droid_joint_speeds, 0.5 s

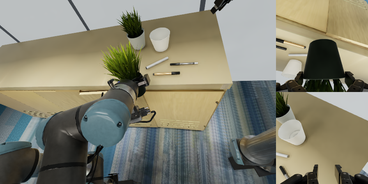R joints 75 -91 61 -79 -64 147, 554 -363 1033, 39 35 -85, 41 -89 -17, 37. L joints -1 -102 80 -74 -39 -91, 331 74 1007, 77 -7 -63, 0 99 -11, 84. Camera 5 2 1394, 57 12 -82, -18 -95 -26

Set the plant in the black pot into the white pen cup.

[0.00, 0.00, 0.00, 0.00, 0.00, 0.00, 0.58, 0.37, 0.51, -0.23, -1.06, 0.03, 0.99, 0.50]
